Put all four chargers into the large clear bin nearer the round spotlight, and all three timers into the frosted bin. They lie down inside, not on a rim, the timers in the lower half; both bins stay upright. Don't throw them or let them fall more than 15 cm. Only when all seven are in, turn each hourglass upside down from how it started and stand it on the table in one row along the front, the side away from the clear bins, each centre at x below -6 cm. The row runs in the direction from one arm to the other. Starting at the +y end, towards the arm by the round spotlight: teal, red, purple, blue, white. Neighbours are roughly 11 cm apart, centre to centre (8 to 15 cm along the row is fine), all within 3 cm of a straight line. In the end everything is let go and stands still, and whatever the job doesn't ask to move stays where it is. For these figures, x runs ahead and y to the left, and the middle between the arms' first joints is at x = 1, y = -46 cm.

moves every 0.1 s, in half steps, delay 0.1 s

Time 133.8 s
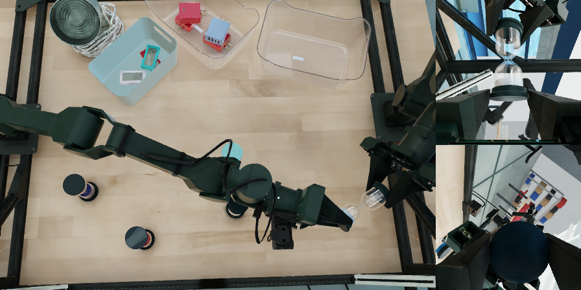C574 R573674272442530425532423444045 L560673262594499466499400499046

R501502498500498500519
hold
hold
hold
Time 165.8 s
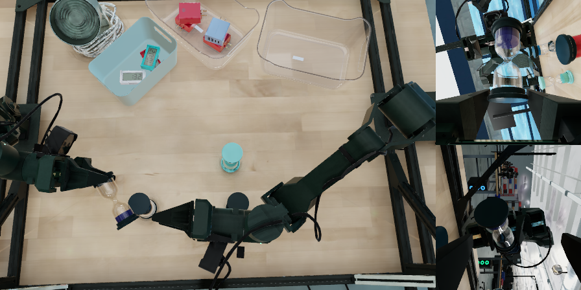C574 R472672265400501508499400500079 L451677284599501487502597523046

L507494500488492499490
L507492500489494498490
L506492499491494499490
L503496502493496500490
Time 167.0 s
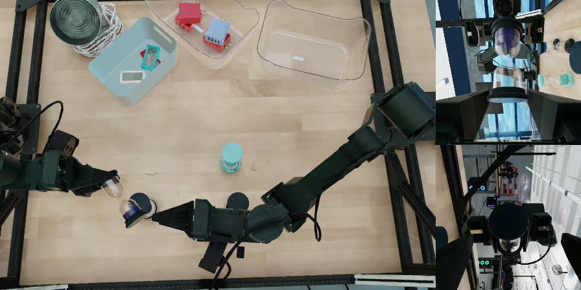C574 R472672265400501508499400500079 L454675284600500498500600505046

L503496499493496500490
L504496501493496500490
L503494499494496498490
hold
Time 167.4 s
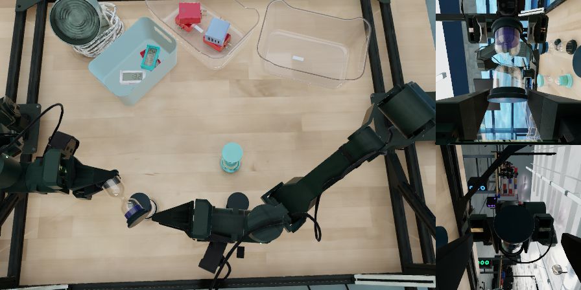C574 R472672265400501508499400500079 L455674284600500501500600500046

hold
hold
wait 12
R487500501
R474498502
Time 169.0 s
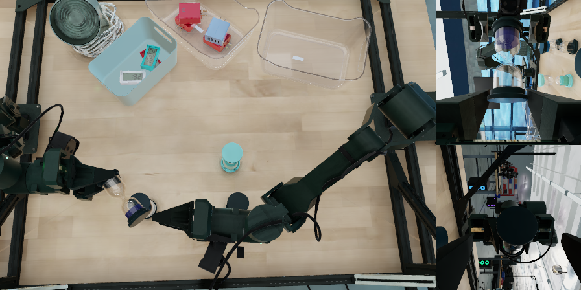C574 R472672265400500508500400500079 L455674284600500502500600499046

R470498502
R471498500
R470498502498500499500
R469498503
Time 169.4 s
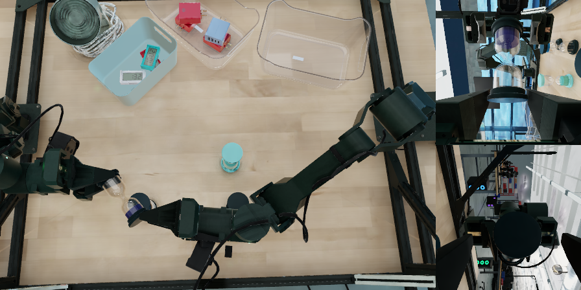C574 R466672266400501508499400500079 L455674284600500502500600499046

R469498503
R483500500
R491502499
R494500501
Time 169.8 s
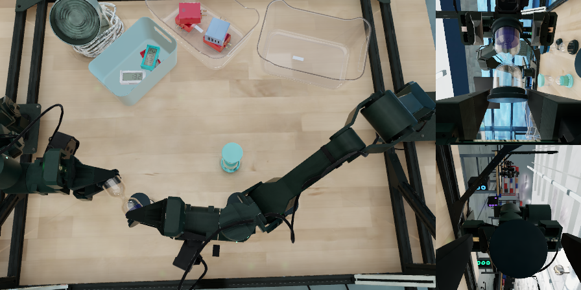C574 R461672266400501508499400501079 L455674284600500502500600499046

R497498501498500499460
R498502499498500499460
R500500500499500502460
R500500500499500502460
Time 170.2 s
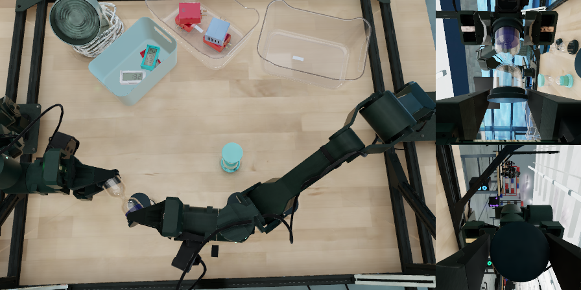C574 R461672266400502508498400502047 L455674284600500502500600499046

R500500500500500500460
R500500500500500500460
R500500500500500500460
L500500500502500501522
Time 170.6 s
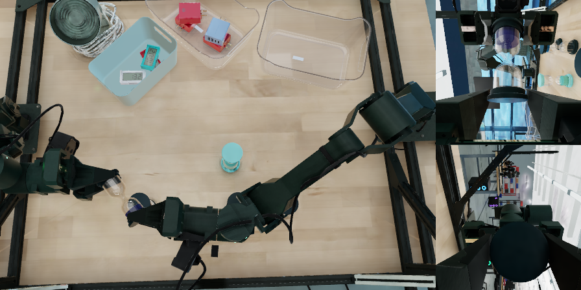C574 R461672266400502508499400502046 L455674284600500502500600499046

L500500500500500500522
L500500500500500500519
hold
hold
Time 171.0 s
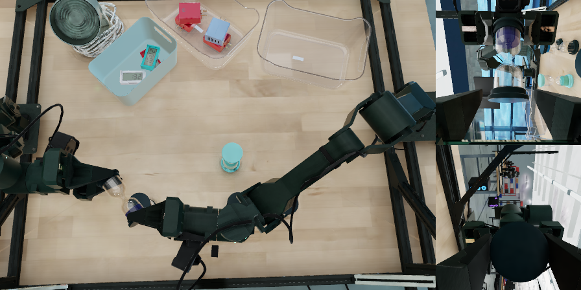C574 R461672266400502508499400502046 L455674284600500502500600499066

hold
hold
R509500504489498488490 L490500501500500500514
R520500509477496477490 L480500501500500500514
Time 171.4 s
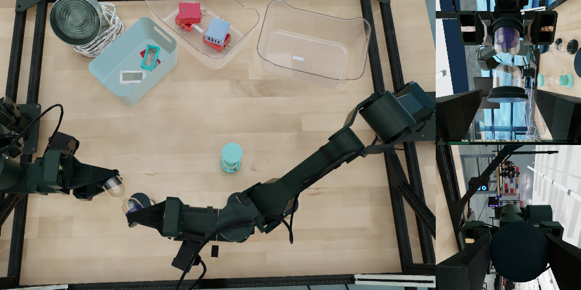C574 R461672266400503508497400503046 L455674284600500502500600499069

R527498511470494473490 L476502500500500500509
R527498511470494473490 L474502499
R527504511471496471490 L476500500
R527502511470496470490 L474500499
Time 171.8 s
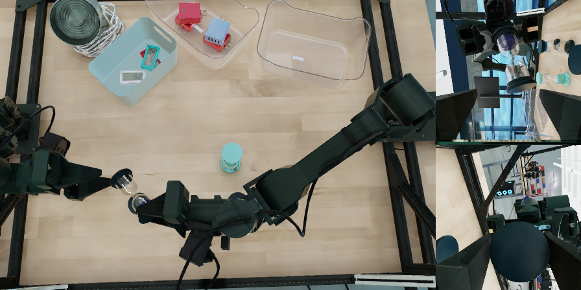C574 R466672268403522503479405522046 L450674284600500502500600499080

R527502511470496470490 L480500501
R525502510471496471490 L486502500
R526504508470496473490 L493500500
R526510508470494473490
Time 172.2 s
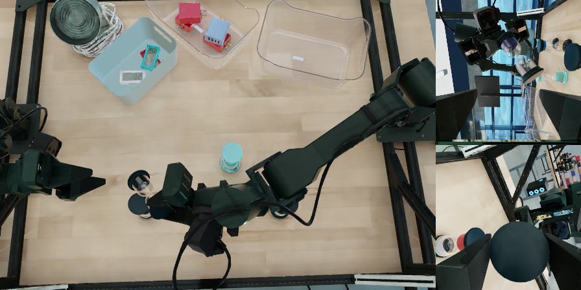C574 R472673270409542495460418540046 L446674284600499502501600499080

R523512508470494473490
R523518508471494471490
R520520506471496471490
R521518505470496473490
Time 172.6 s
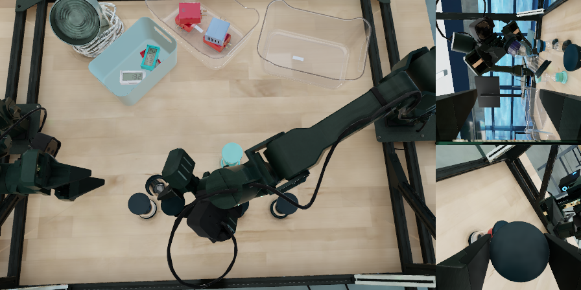C574 R477677272420557483444437554046 L446674284600499502501600499080

R517522504470496473490
R515526503471496471490
R512528503471496471490
R512526501470494473490
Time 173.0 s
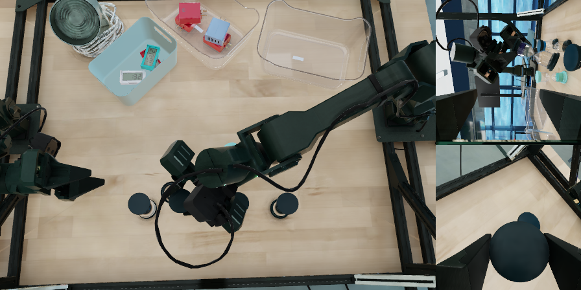C574 R480681273432567469433462564046 L446674284600499502501600499080

R507530500470494473490
R507530500471496471490
R503518502483498482490
R500516500491498492490
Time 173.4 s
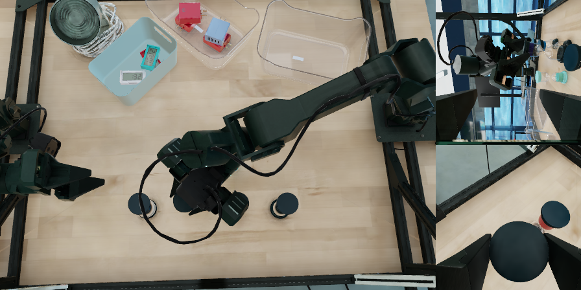C574 R482687274446571454427489568046 L446674284600499502501600499080

R498520499495498497490
R501532498494500494490
R503534499496500495490
R500530500495500497490
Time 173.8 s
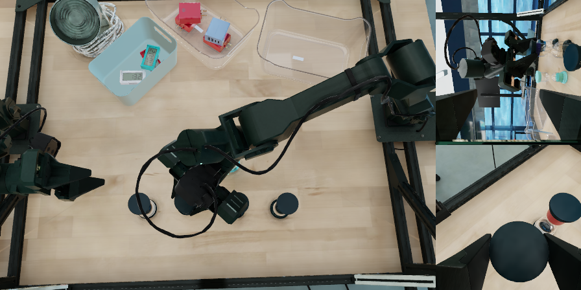C574 R482691274449571451426493567046 L446674284600499502501600499080

R499530502494500494490
R501530498494498494490
R501530503494500494490
R499528502
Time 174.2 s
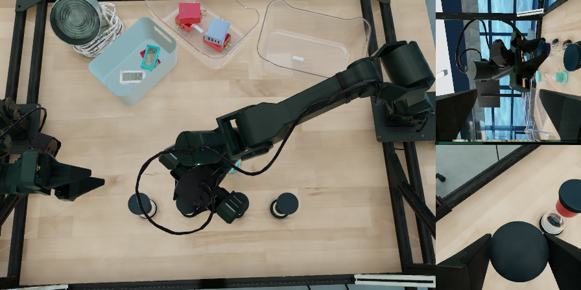C574 R483698273452571448426499567046 L446674284600499502501600499080

R498528499
R499516497
R500514500
R499512502
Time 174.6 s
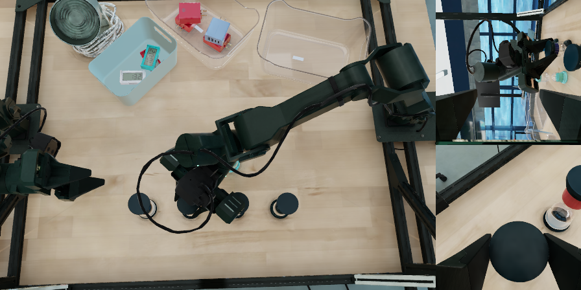C574 R483702274452571448426501568046 L446674284600499502501600499080

R499508502
R500504500
R500500500500500500517
R500502500502500501517
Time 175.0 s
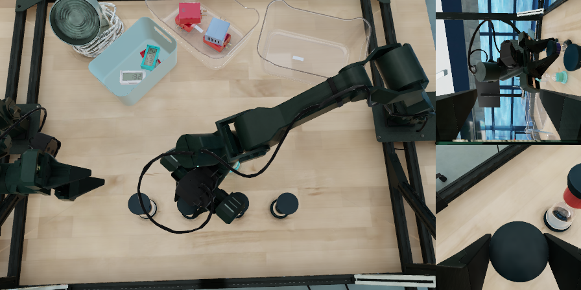C574 R483703273452570447426500568046 L446674284600499502501600499080

R500502500502500501515
hold
hold
hold
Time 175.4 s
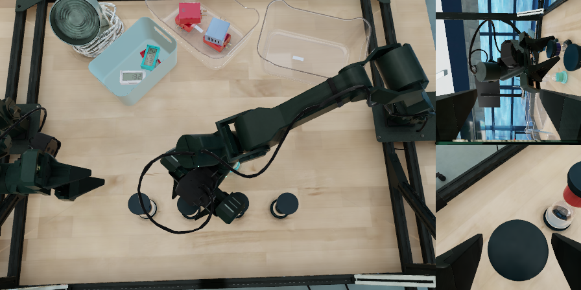C574 R483703274452571448427500568061 L446674284600499502501600499080

hold
R504492505500500500518
R507486507500500500518
R509482508500498500512
R506484509
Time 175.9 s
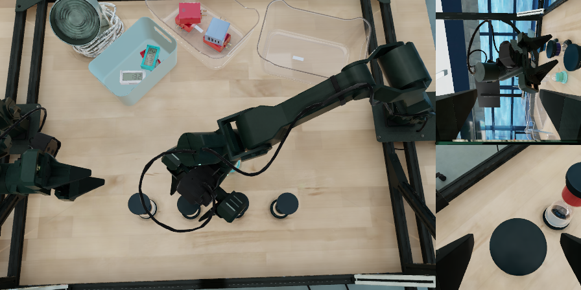C574 R483702274452571448427500568078 L446674284600499502501600499080

R508484506
R507486504
R504488505
R503490507
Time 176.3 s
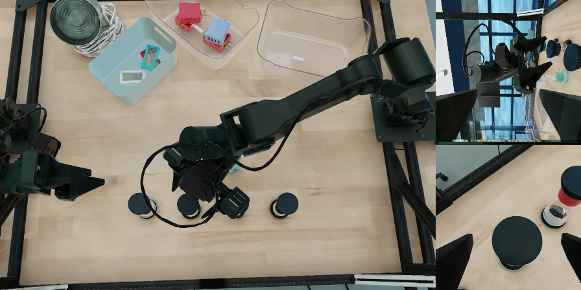C574 R485699276452571447426500567079 L446674284600499502501600499080

R504490505
R505490503
R505490503
R505492503
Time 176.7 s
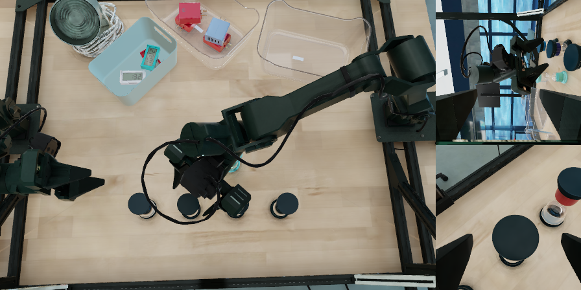C574 R485698277452571447426500567079 L446674284600499502501600499080

R502494504
R503494502
R503494502
R503496502
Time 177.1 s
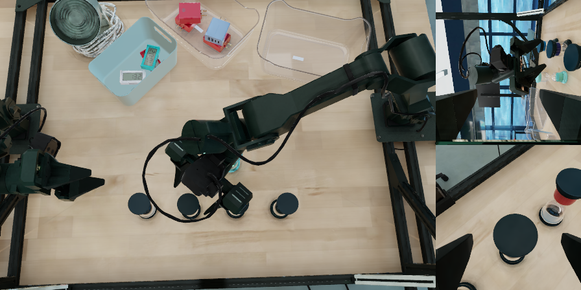C574 R486696277452571447426500567079 L446674284600499502501600499080

R502496501
R501494503
R503494502
R502494501
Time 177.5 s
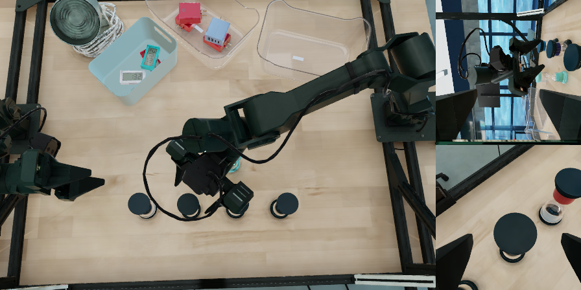C574 R486695278453571447426501567079 L446674284600499502501600499080

R503498502
R502494501
R502492501
R502492501
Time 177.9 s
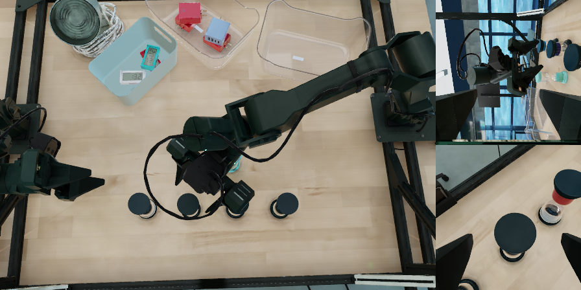C574 R487695278453571447426501567079 L446674284600499502501600499080

R501494503
hold
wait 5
R511500519503500499500
R537498566508498496500
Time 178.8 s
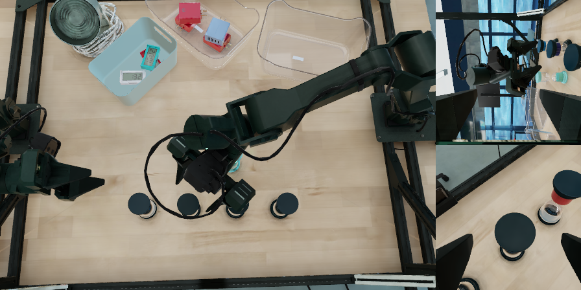C574 R487694279452571447426500567079 L446674284600499502501600499080

R574502612514494490500
R602506628516492487500
R604508611512492489500
R577504569507494493500
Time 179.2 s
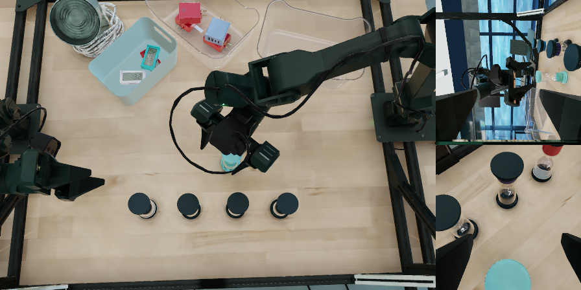C574 R500694297458577451424500565079 L446674284600499502501600499080

R535504526
R508500503
hold
hold
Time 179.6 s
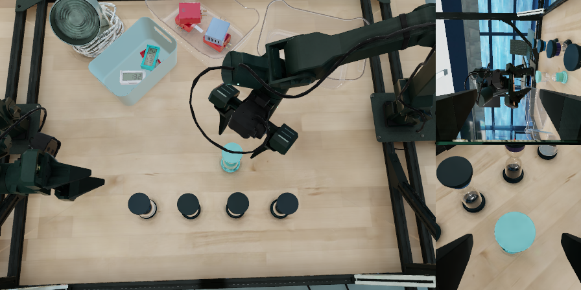C574 R510694305462579452422500562079 L446674284600499502501600499080

hold
R496510495 L490492501502502501500
R491520492 L480486501
R491528489 L476484503500504500500
R492528490 L476482503500504500500
R491526489 L476484500500506500500
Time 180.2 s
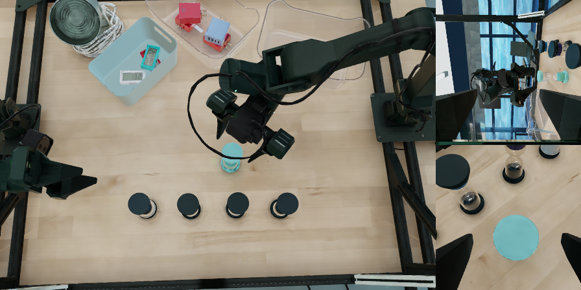C574 R508697304462579452422500562079 L442671284600500500500600499080

R491526489 L476484500
R491526489 L477484502500504500500
R491520492 L483486500
R496514495 L489490502
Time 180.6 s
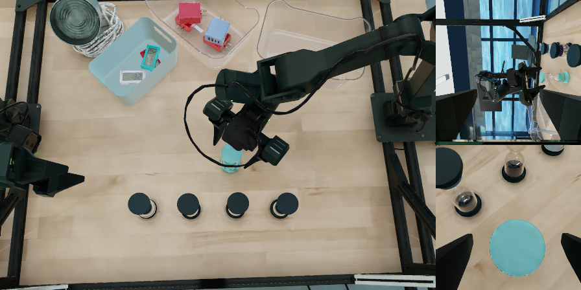C574 R507702302462579452422500562079 L438668285600500497500600500080

R497508498 L489492502499502502500
R498504499500502500460 L486490503
R500504500500502500460 L484490502500502500500
R500502500500500500460 L486488500
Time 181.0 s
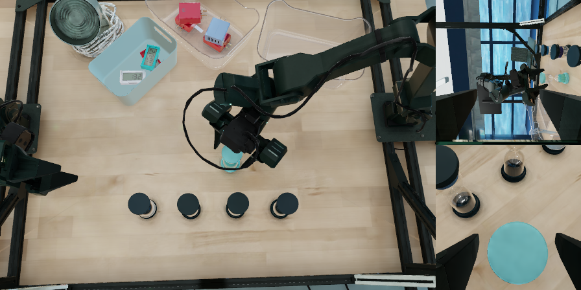C574 R506704301462579453422500563058 L435666285600500495500600500080

R500498500500500500460 L487490501500502500500
R500498500500500500460 L489490502
R500498500499500502460 L494496501
R500500500500500500460
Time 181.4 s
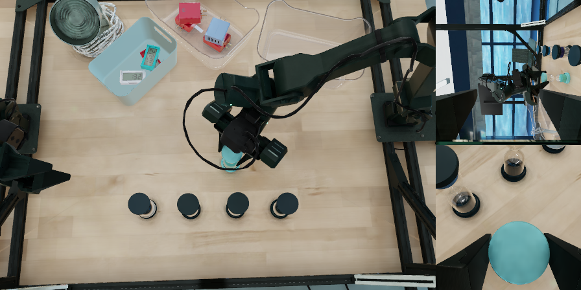C574 R506704301462579453422500563046 L433664285600500494500600500080

R500496500
R500490500
R500494500
R500492500
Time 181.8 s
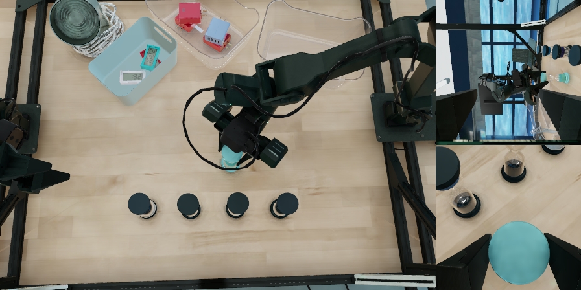C574 R506703301462579453422500563046 L433664285600500494500600500080

R500492500
R500492500
R500492500
R501494498
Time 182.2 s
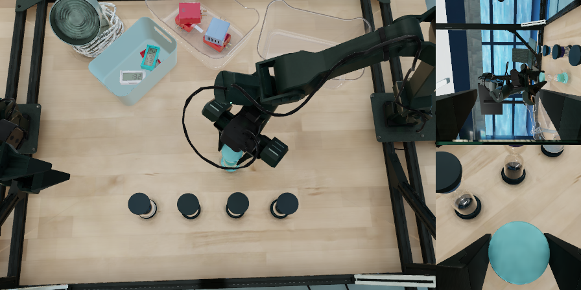C574 R506702301462579453422500563046 L433664285600500494500600500080

R500494500
R499494502
R500494500
R500494500
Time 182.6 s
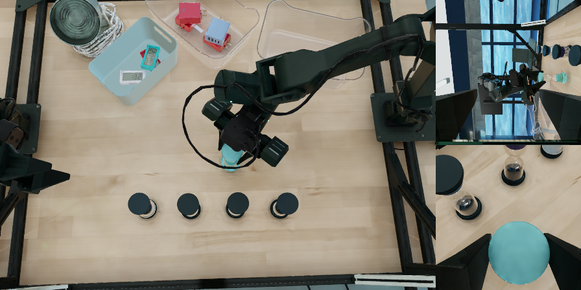C574 R506700301462579453422500563046 L433664285600500494500600500080

R500494500
R499494502
R500496500
R501496498
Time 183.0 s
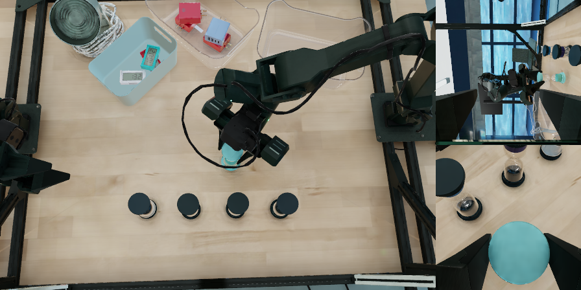C574 R506699301462579453422500563046 L433664285600500494500600500080

R500494500
R500494500
R500494500
hold
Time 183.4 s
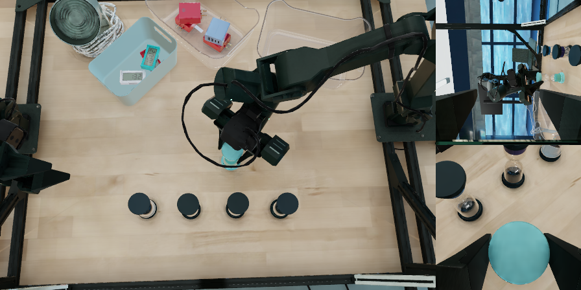C574 R506698301462579453422500563046 L433664285600500494500600500080

hold
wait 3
R493500500502498504490
R475496498508496513490
R447492493518492524490
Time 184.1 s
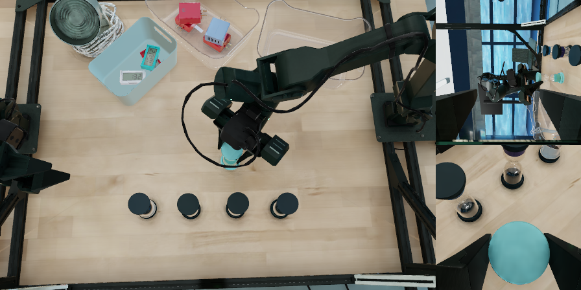C574 R506698301462579453422500563046 L433664285600500494500600500080

R418486489527490535490
R399478482536490543490
R384468475542490552490
R375458467546492557490
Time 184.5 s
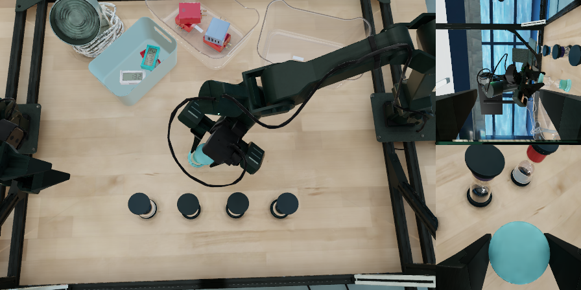C574 R488695298444575465422467553046 L433664285600500494500600500080

R374446459548496561490
R379436450548500561490
R394430443546504560490
R410426440543510558490
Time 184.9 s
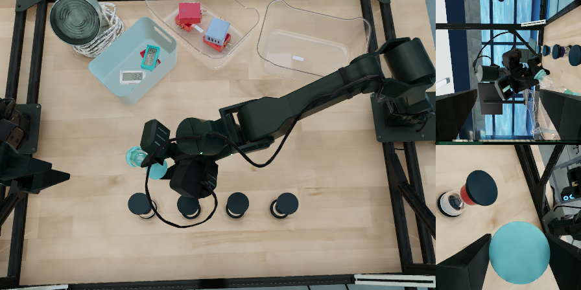C574 R464685289418555485443424531046 L433664285600500494500600500080

R430426439538516554490
R451430440531520550490
R469440446526522544490
R486448452520522535490
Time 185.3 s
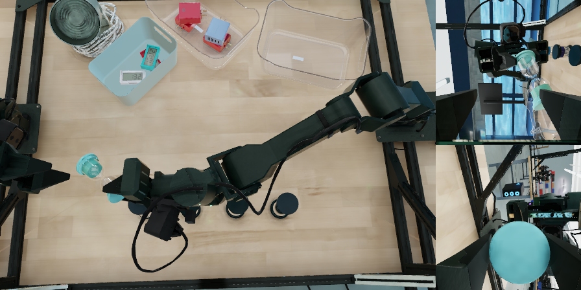C574 R450671276403523503477403511046 L433664285600500494500600500080

R500462461515522527490
R505472467510518521490
R506484477506516516490
R503492488503510509490
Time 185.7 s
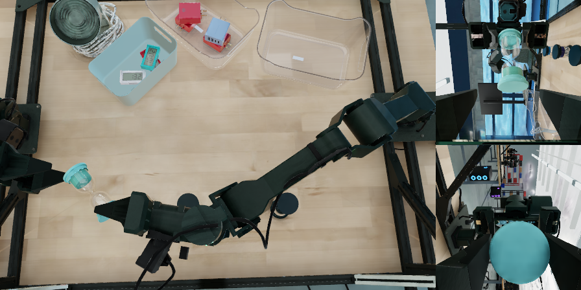C574 R450663268402503517497400502046 L433664285600500494500600500080

R502496497
hold
hold
hold
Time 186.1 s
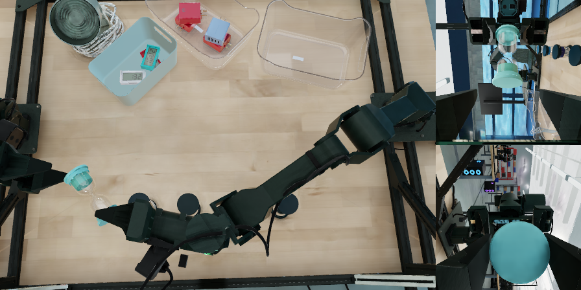C574 R450662267402500520500400500046 L433664285600500494500600500080

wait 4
L511500498
L523500498
L529498496
L529498496
L529500496
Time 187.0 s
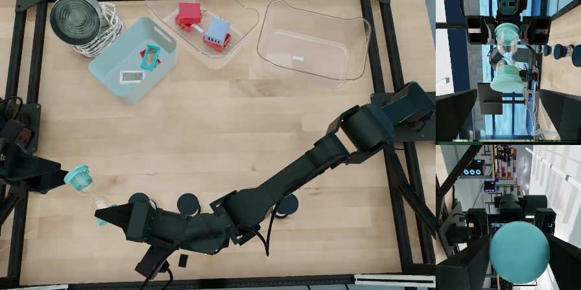C574 R450662267402500520500400500046 L437664285600500494500600500080

L529498496499502497500
L529498496
L521498497
L511498498
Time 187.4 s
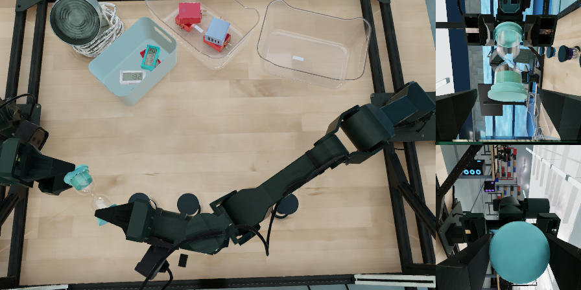C574 R450662267402500520500400500046 L443664284600499494501600499080

L506498499
L504500498500500500460
L503500499500500500460
L501498498500502500460
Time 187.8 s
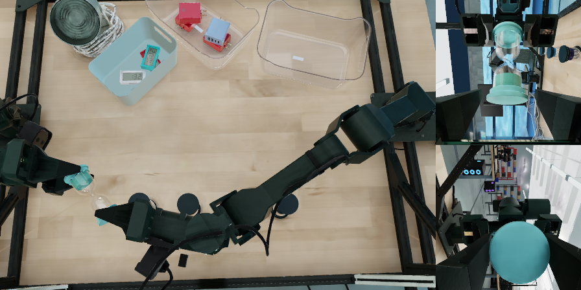C574 R450662267402500520500400500046 L444664284600499494501600500058

L500498500500500500460
L500500500500500500460
L501500498500500500460
L499500497500500500460
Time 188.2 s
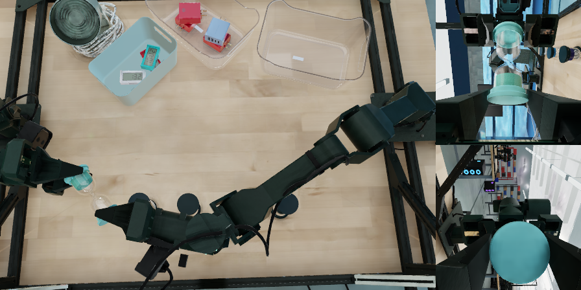C574 R450662267402500520500400500046 L444664284600499494501600500046

R500498500500500500521
R499500502500500500521
R500500500500500500519
hold
